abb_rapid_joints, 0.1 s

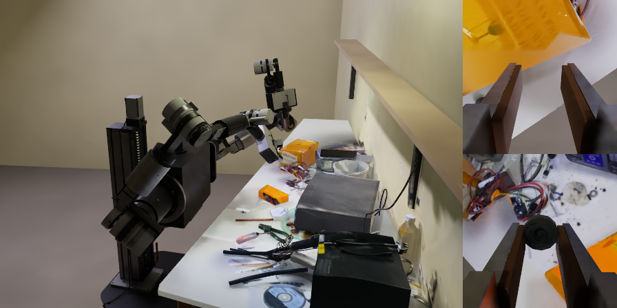R joints 52 99 -16 -75 132 42 64, 459 121 185, 34 63 -70, 39 -77 -50, 17. L joints -28 49 -47 -96 -122 139 -34, 416 523 203, 20 -8 -98, -69 -72 -7, 22. Torso joints 237. Base. Head 1 43. Camera 763 -1686 866, -25 90 -34, 96 27 0
T_ROB_R: MoveAbsJ [51.8,99.0,-15.5,-74.8,132.0,41.8,64.0], vmax, fine, tool0;
T_ROB_R: g_MoveTo 17.2;
T_ROB_L: MoveAbsJ [-28.1,49.2,-47.5,-95.7,-122.3,139.1,-34.4], vmax, fine, tool0;
T_ROB_L: g_MoveTo 22.2;
Set_torso [237.0];
Set_base [0.0,0.0,0.0];
Set_head [1.4,43.4];

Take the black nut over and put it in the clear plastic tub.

T_ROB_R: g_MoveTo 0.0;
T_ROB_L: MoveAbsJ [-28.1,50.3,-45.7,-94.5,-123.4,136.4,-34.6], vmax, fine, tool0;
T_ROB_L: g_MoveTo 22.5;
Set_base [0.0,0.0,0.1];
Set_head [1.3,43.4];
